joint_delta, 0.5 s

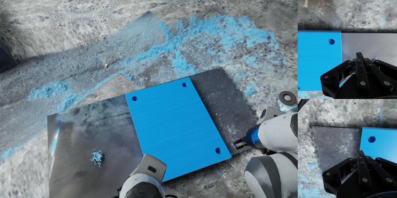R joints -14 -88 62 -175 55 101 -6, 238 -285 181, 18 -16 -97, 4 99 -15, 0. L joints -20 -44 -36 -167 -21 136 -32, 241 138 198, 22 1 -98, 4 100 2, 0. Camera 161 131 876, 47 -18 -86, -36 -93 0

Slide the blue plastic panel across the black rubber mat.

R531594596521540528580500 L532663412559491568438500
